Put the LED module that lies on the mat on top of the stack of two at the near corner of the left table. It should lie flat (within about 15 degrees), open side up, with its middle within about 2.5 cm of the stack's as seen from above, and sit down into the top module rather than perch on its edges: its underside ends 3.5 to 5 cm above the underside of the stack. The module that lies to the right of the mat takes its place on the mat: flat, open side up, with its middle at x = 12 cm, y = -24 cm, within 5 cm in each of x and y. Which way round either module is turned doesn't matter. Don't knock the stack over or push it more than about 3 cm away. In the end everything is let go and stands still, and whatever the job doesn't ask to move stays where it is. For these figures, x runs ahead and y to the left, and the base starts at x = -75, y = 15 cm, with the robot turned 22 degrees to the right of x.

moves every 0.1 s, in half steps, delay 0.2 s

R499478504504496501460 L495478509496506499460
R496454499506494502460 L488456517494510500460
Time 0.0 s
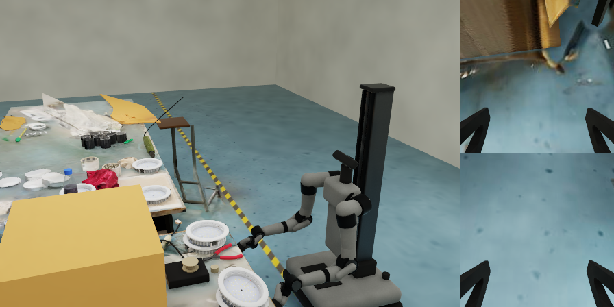C520 R491859766427567488468483593089e605804793 L529856634433566465472521594089e638804680

R490418505510488503460 L480424532489518501460
R489396503511484503473 L480406540484524497473
R483382507513484506489 L477394541482526497489
R486386506513484506500 L474392536482526499500
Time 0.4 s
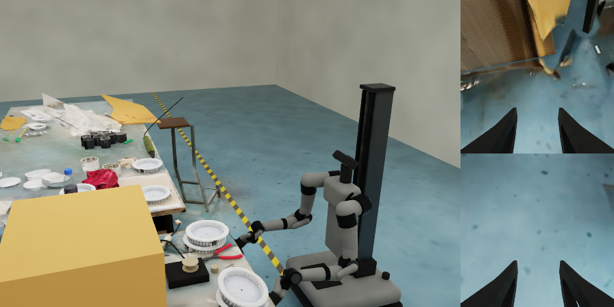C520 R491850769428568489464476590034e604803798 L527845639431564468480526594033e639803677

R490392505513482504500 L473388536482526499500
R492392506514482502500 L474390538482526499500
R492388506514482502500 L474388538481526501500
R490386505513482504500 L474388536482526499500
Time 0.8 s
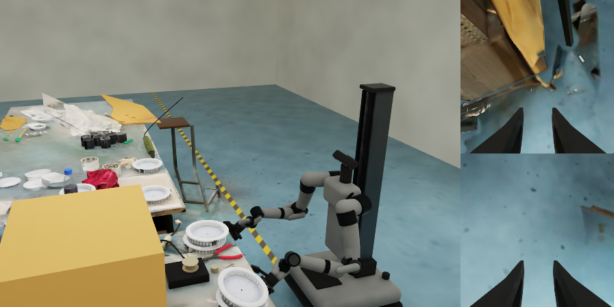C520 R488828773427567489457466583026e599796808 L522825648426563474499537593026e639797668

R489388509513482504500 L474388538482524499500
R491390510513484504500 L472384537481524501500
R491388510513484504500 L474386538483526501500
R491386510513482504500 L474386536482526499500
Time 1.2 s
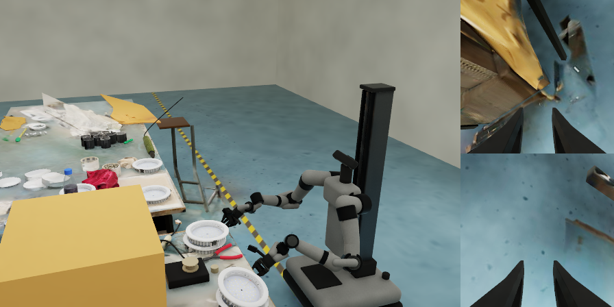C520 R486806775427567488448457574026e592784818 L518804657423561481516547587026e634786658

R492386512516484503500 L474386536482524499500
R492386512516484503500 L475382541483526501500
R493386508515484505500 L475382541483526501500
R493388508515482505500 L475386542481526501500
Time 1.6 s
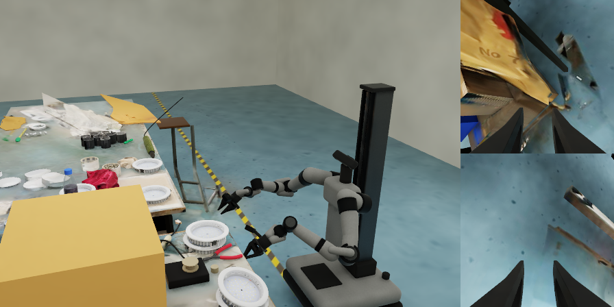C520 R484784780427567488442448563026e587768826 L513782665421561488532556576026e627770650

R494390506514482502500 L475384542483526501500
R493390510514484502500 L475386534484524499500
R492390514516484503500 L474386536482524499500
R494392513516484503500 L476388539481524501500
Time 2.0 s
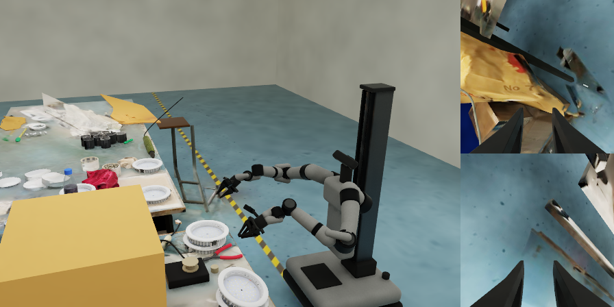C520 R482761782426566487437440550026e585749832 L509760675420560497546564562026e622751647

R491388516515484505500 L475386541483524501500
R491386516515484505500 L476384539483524501500
R493388517515486505500 L476384545483526501500
R494388513515486505500 L475386549483526501500
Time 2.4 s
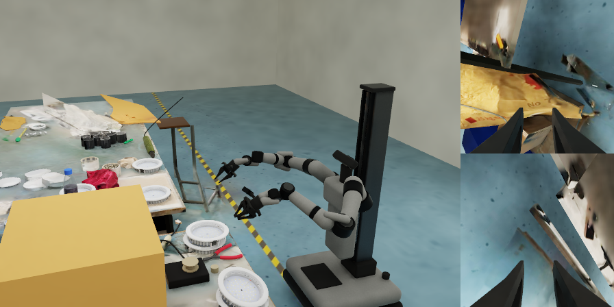C520 R480740785427567485433435536026e586731833 L505740681422562504557569545026e618733649

R492386512515484505500 L475388547483524501500
R493388510513484504500 L477390547484526499500
R494390506513484504500 L477388549484526499500
R495394503514482502500 L477388547483524501500
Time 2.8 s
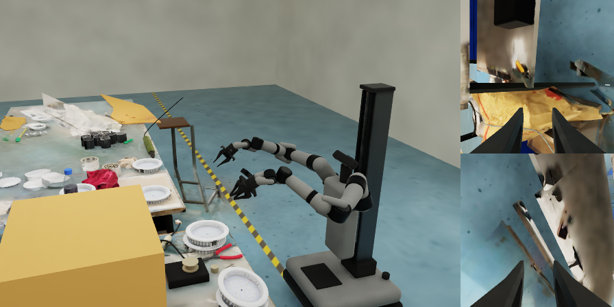C520 R478718791426566487433429521026e587720832 L500719690424564511565572525026e614719655

R495404503512484502500 L480390546485524502500
R496412501512486502500 L484402545487522500500
R498452491506490500500 L491446529494512500500
R501484484 L497480518
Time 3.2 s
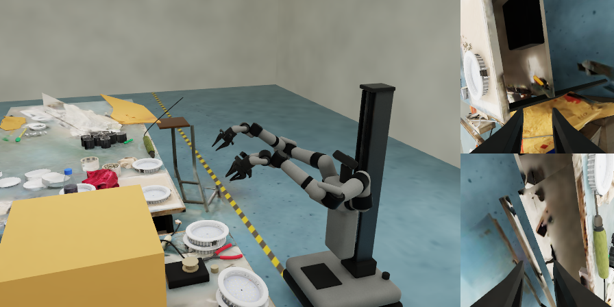C520 R477697795426566486433426508026e586714827 L495699698428567516569573505026e609709665

R500504485 L498498506
R502506488
R501506490
R500506492
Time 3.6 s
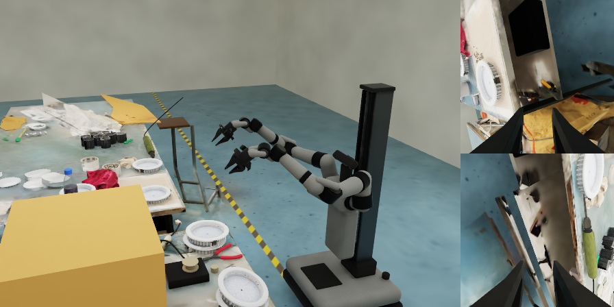C520 R477692794426566485433426505026e585711825 L495693701428567518568573501026e607705669

R500504494
R501502496
hold
hold
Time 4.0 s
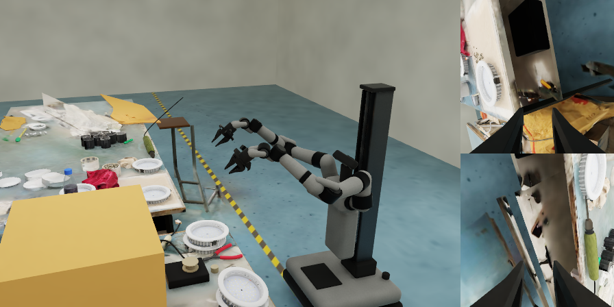C520 R477693794427566485432426505027e584712824 L495693701428567518568573501026e607705669

hold
B505500501
B510501501
B515501500
B518502500
B519502500
B519503500
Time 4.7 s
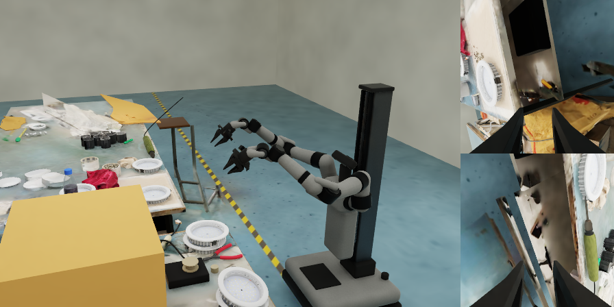C520 R475693793427566485432426505027e583712824 L493693700428567518568573501026e605705669

B519503500
B519503500
B519503500
B519503500
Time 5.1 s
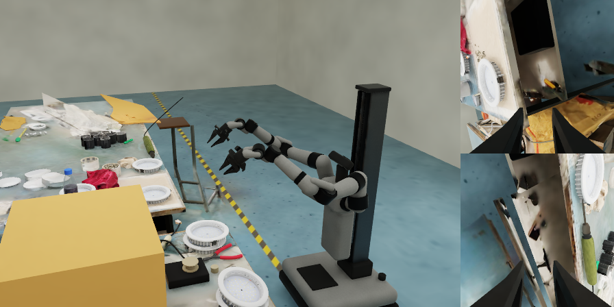C520 R470693791427566485432426505027e578712822 L488693698428567518568573502026e600705667

B519503500
B519503500
B519502500
B519502500
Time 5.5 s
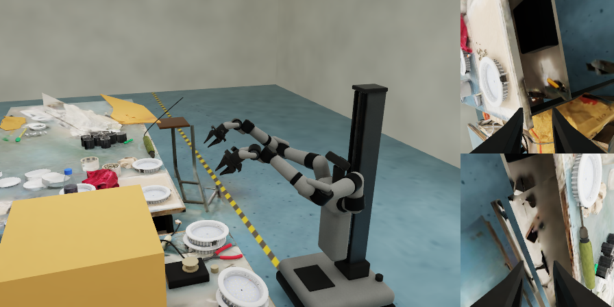C520 R466693789427566485432426505027e574712820 L484693696428567518568573502026e596705665

B519502500
B519503500
B519503500
B519503500
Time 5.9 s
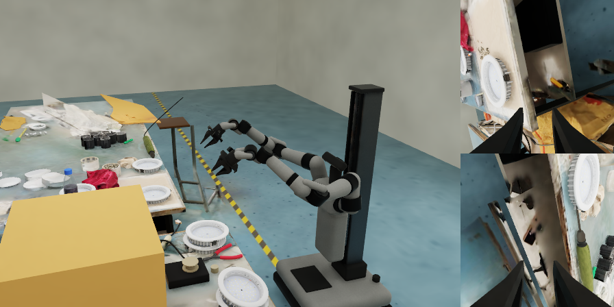C520 R461693788427566485432426505027e569712818 L479693695428567518568573502026e591705663

B519503500
B519503500
B519503500
B519503500
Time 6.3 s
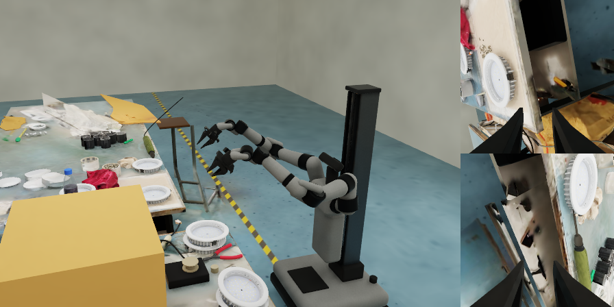C520 R457693786427566485432426505027e565712817 L475693693428567518568573502026e587705661

B519503500
B519503500
B519503500
B519503500
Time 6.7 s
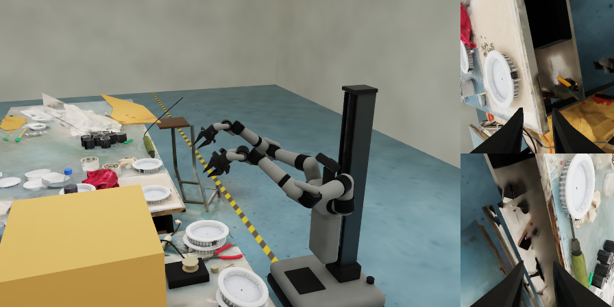C520 R453693784427566485432426505027e561712815 L471693691428567518568573502026e583705660

B519503500
B519503500
B519503500
B519503500
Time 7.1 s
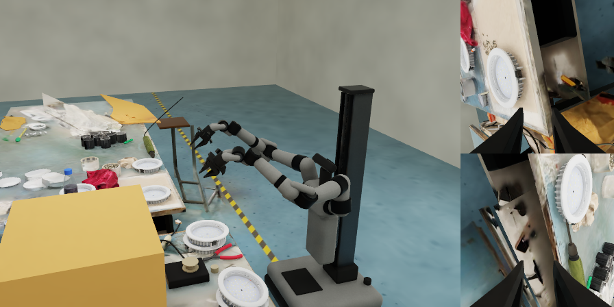C520 R448693782427566485432426505027e556712813 L466693689428567518568573502026e578705657

B519503500
B519503500
B520502500
B520502500
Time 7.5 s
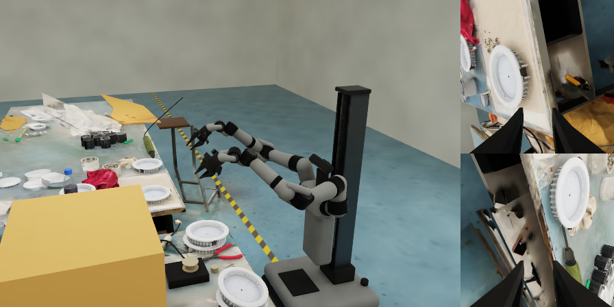C520 R443693780427566485432426505027e551712811 L461693687428567518568573502026e573705655

B520502500
B519503500
B519503500
B519503500
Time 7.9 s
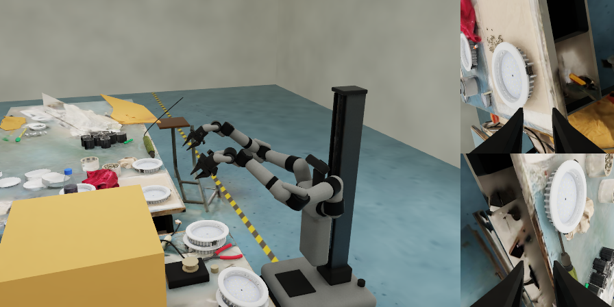C520 R439693778427566485432426505027e547712809 L457693685428567518568573502026e569705654

B519503500
B519503500
B519503500
B519503500
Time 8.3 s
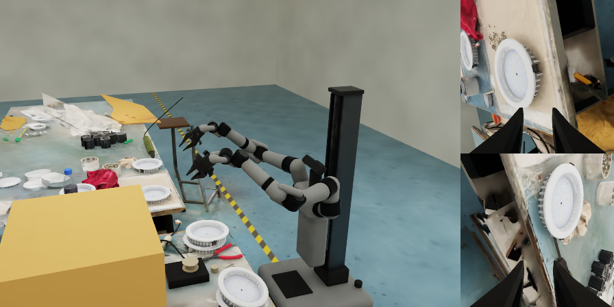C520 R435693776427566485432426505027e542712807 L453693683428567518568573502026e565705652

B519503500
B519503500
B519503500
B519503500
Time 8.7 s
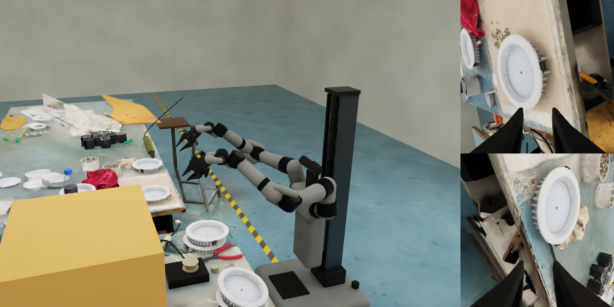C520 R430693775427566485432426505027e538712805 L448693682428567518568573502026e560705650

B519503500
B519503500
B519503500
B514502500
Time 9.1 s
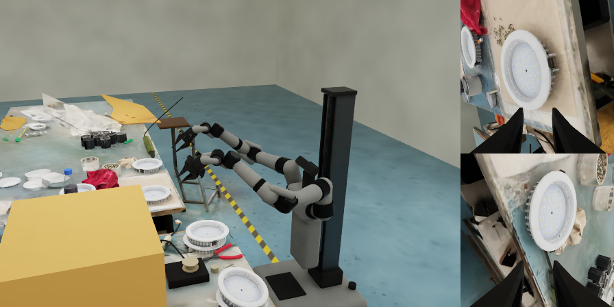C520 R425693772427566485432426505027e533712803 L443693679428567518568573502026e555705648

B509502500
hold
hold
hold
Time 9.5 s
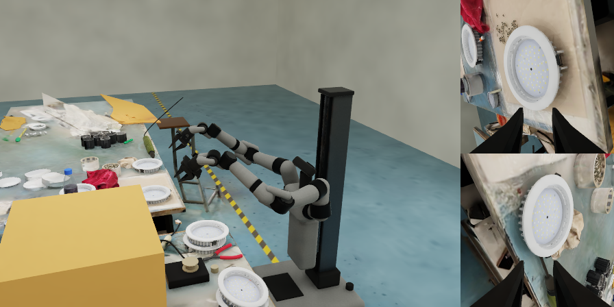C520 R422693771427566485432426505027e529712802 L440693678428567518568573502026e552706647

hold
R489516495 L493516504
R478532489 L485532508
R463552483 L476548511
R455560482 L473558515
R467542490499502502500 L481542513
R473530494 L483532509
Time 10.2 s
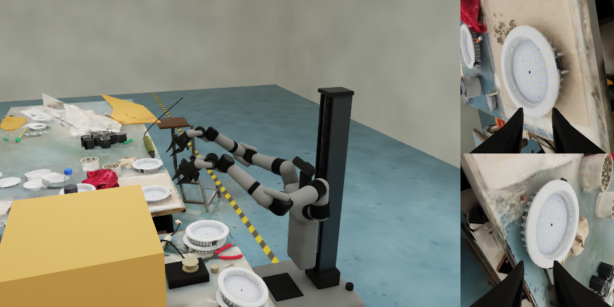C520 R418699768427567485432427504027e527714801 L437699679427566518568574502026e550708647

R473524494 L480528504
R473526494 L479532506
R476526495 L482534503
R484516497 L491520503
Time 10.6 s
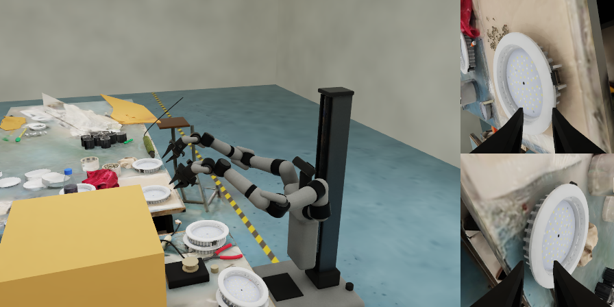C520 R412706766427567485432427505027e524717799 L433704681427566518568574502026e548711648

R488510498 L491514503
R487508500 L489514501
R485512500 L489516501
R483514501 L491516502
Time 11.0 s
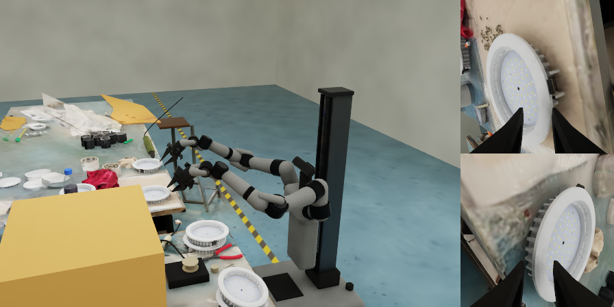C520 R410709766427567485432427505027e523719797 L431707682428566518568573502026e547712649

R484512499 L491516503
R486512498 L489518503
R490508499 L491516502
R492504500 L496510501
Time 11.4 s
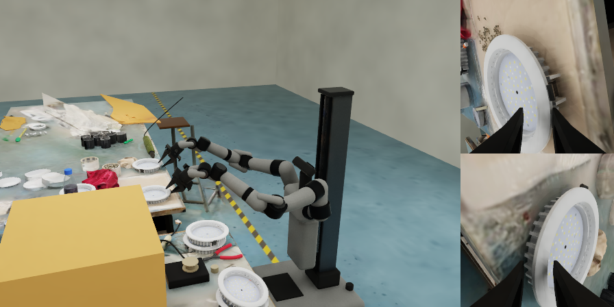C520 R408711765427567485432427505027e522720796 L429709682427566518568574502026e546713650

R495502503 L498506499
R496500501 L498506499
R495500503 L499504498
R495498503
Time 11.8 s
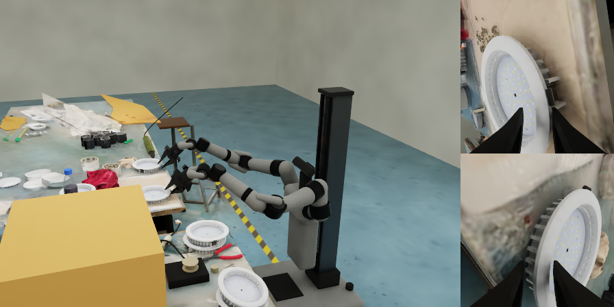C520 R407713765427567485432427505027e521720796 L428710682428567518568573502026e545713650

R498500501
hold
hold
hold
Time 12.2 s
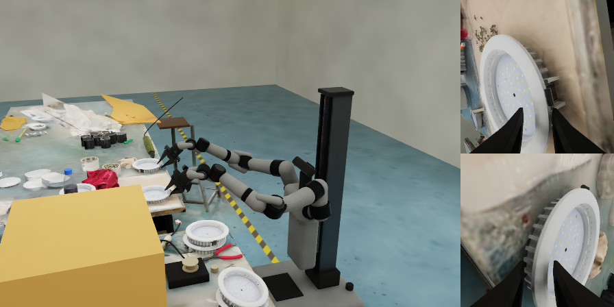C520 R407712765427566485432426505027e521720796 L428711682428567518568573502026e545713650

R500500500499500502474 L500500500499498502474
R500500500499500502474 L500500500499498502474
R500502500500500500488 L502500501500500500488
R502504499501500498495 L503502505501502498494
R502502501501500498495 L503502503501500498494
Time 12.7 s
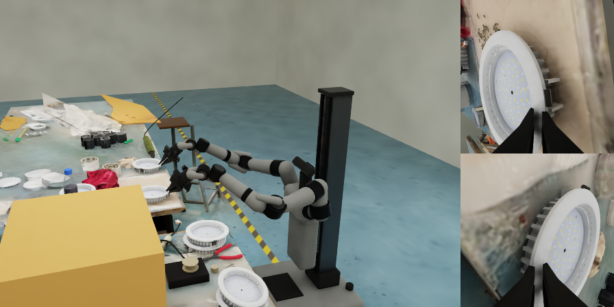C520 R406712765426565485434425505006e521721796 L428711682426565517567574502006e545713650

R502502501501500498495 L502502501501500498494
R502486499 L504480501
R502468499 L506458495
R506440487500496500495 L519434470
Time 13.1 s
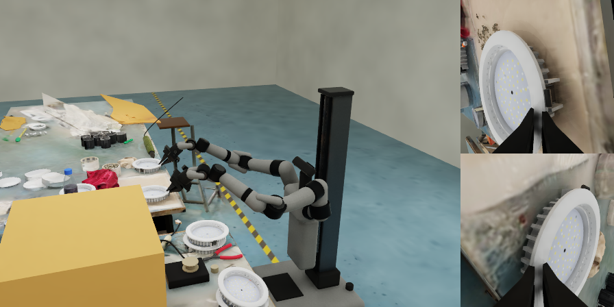C520 R406712765426566485433426505006e521720795 L428710682427566518567574502006e545713650

R510414474499494504495 L533412447499496504494
R515420458498492506495 L539416434500492508494
R519436451500490506495 L540440431500490506494
R519460451501488502495 L541462439501492504494
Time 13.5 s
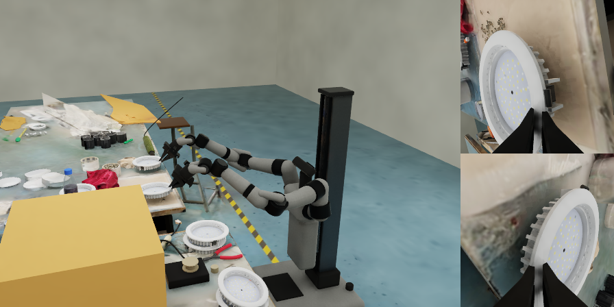C520 R407705763428568484431428504006e520717791 L432702677429569517570572501006e547709649

R511474470501492502495 L524472461501494504494
R515478465499494504495 L525474458501494504494
R520482454499492502495 L533476445501494502494
R523480444499490502495 L541470439501494504494
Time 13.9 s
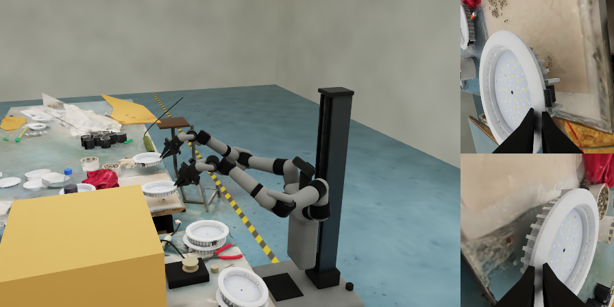C520 R410699755429567480432427500006e520714789 L439697666428568513569572504006e554707642

R514484467499494502495 L525472451502492507494
R515484463499492504495 L526478456503494505494
R520486454499492502495e505488497 L534482450501494502494
R524488442499490502495e506486495 L541478439501494504494
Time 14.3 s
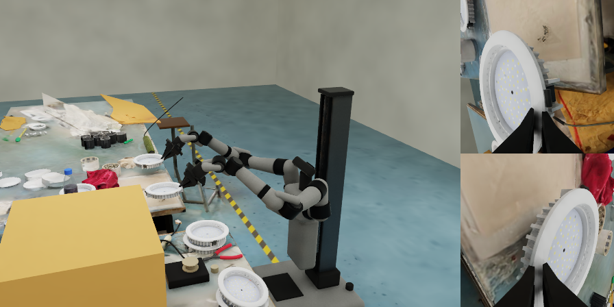C520 R413698747430567477432427496006e519714788 L446694656427568510568573507006e560707637

R515482465499494504495 L527476452500494506494
R512478466498494508495 L527480454501494504494
R518480455498492508495 L536482450501494504494
R523486444498490506495 L543478442501494504494
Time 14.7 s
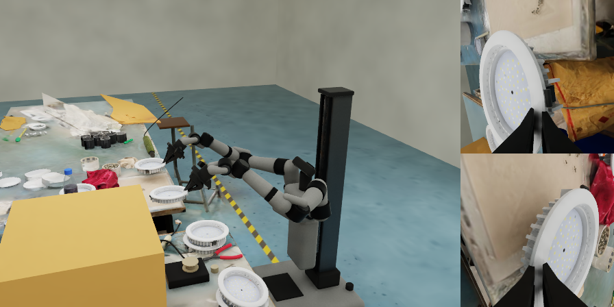C520 R416700739433569474430429492006e519713787 L452694647427568508568572510006e565707632

R512488466499494504495 L527478452501494504494
R511490464499494504495 L526482456499494504494
R516488455499492504495 L535484452499496504494
R523486440498490506495 L543482442500494506494
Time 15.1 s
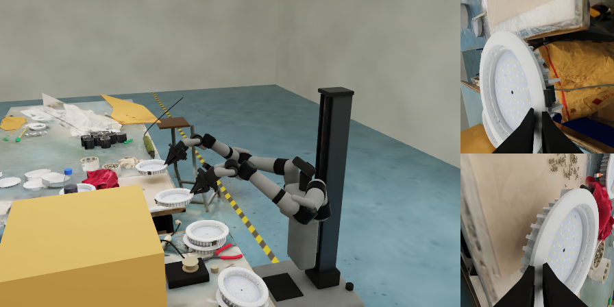C520 R419700731433568470431428489006e519713786 L459692637427568505568572513006e573707628

R516484461496492505495 L530478451500492506494
R515484463496494505495 L528482456499494504494
R516490455499492504495 L534482452499496504494
R521490444498490506495 L544482438500494506494
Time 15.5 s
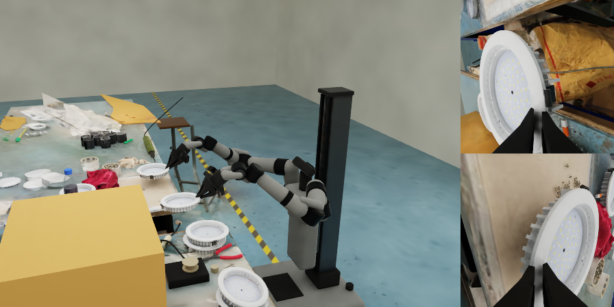C520 R422701722435568466432428486006e518714784 L465692628427568502568572515006e580707624

R514486460498492506495 L529482454500494506494
R514486460498494506495 L527484460499494504494
R516492455499492504495 L534482452498494506494
R521488444498490506495 L545480436500492506494
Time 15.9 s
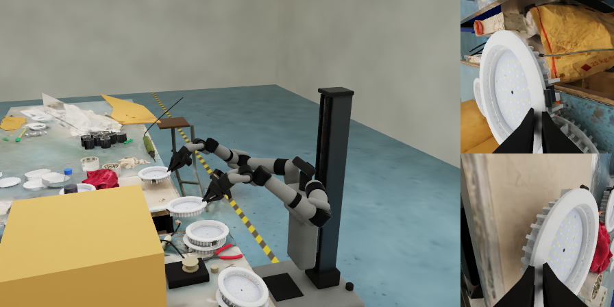C520 R425701715437568463433428482006e517714782 L472692619427569500568572517006e585707622

R516486461498494506495 L529480454500494506494
R516486461496494505495 L525482458498496506494
R515488457496492505495 L532482451498496506494
R517488451498490506495 L537484440501492504494
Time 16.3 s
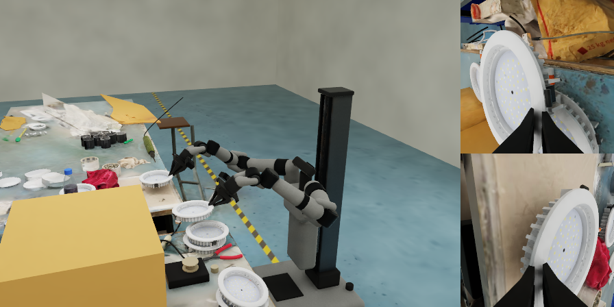C520 R428703706439568460434428479006e516715779 L479692610427569498567572519006e592707621

R516490461499492504495e500490487 L530482449500492506494
R514488469498494506495 L524482463500494506494
R510484474496496505495 L520482469500496506494
R507484477496498505495 L518480470500496506494
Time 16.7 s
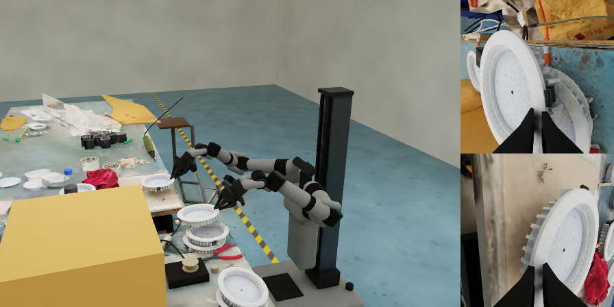C520 R431704699441568457435428475006e515715777 L484692602428569496567571521006e596707620

R507484477496498505495 L515480473500496506494
R506484481498496506495 L512482481500496506494
R507484483 L512482483498496506494e513490506
R507484485 L510480482498498506494
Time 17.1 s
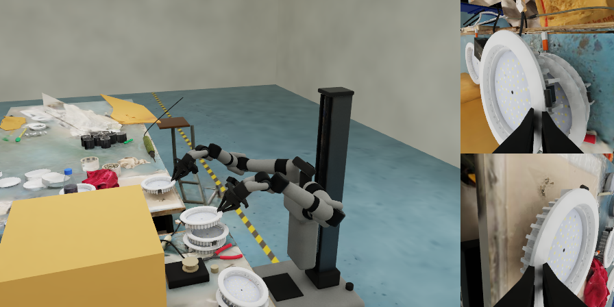C520 R432705695442568456435428475006e515715776 L487692598428569495567571522006e598707620

R507484485 L510480482500498506494
R505484485496498505495 L511482485500498506494
R504482489496498505495 L508482488498498506494
R502484492 L505484491498498506494
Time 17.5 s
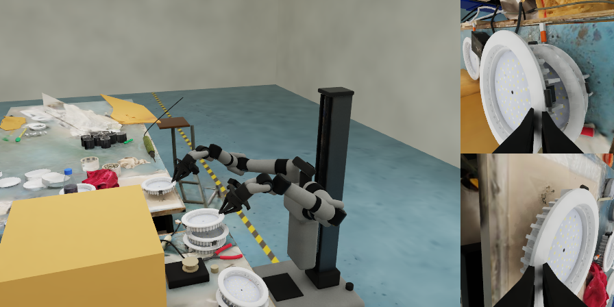C520 R433705693442568455436428474006e514715775 L489692595428569495567571523006e599706621

R501486496 L502484494500498506494
R501486496 L502484494500498506494
R501486496 L501484496
R501488496 L499484496
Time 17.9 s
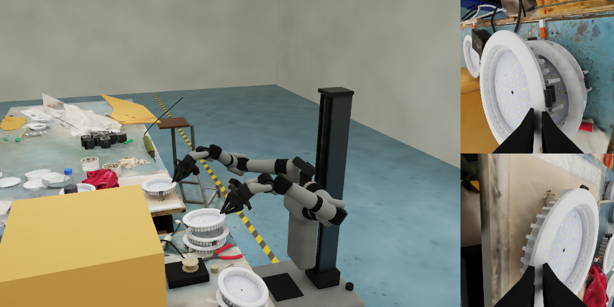C520 R433705692442568455436428474006e514715774 L490692594428569494566571523006e600706621

R501490498 L501488496
R501492498 L501490498
R500494500 L500492500
L500494500
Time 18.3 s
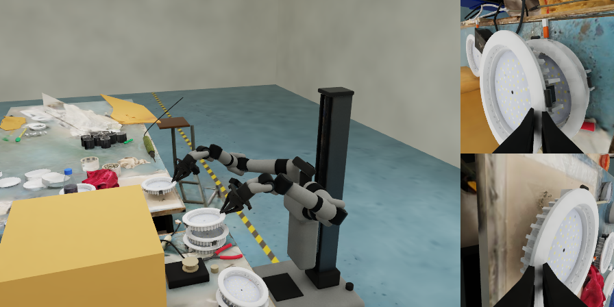C520 R433704692442567454437427474006e514715774 L489691594427568494565572523006e600706621

hold
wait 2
R500506500 L502502499
R500510500502500499495 L507508498502500501494
R500512500 L507512496
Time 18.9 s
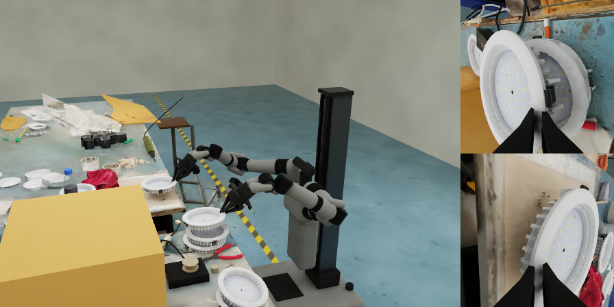C520 R434703692441566454437426474006e514715774 L489690593426567494564573523006e601705621

R499518502 L505518497502500499494
R499520502 L502524501
R499518502504500499495 L502524501502502499494
R498518501 L504524499
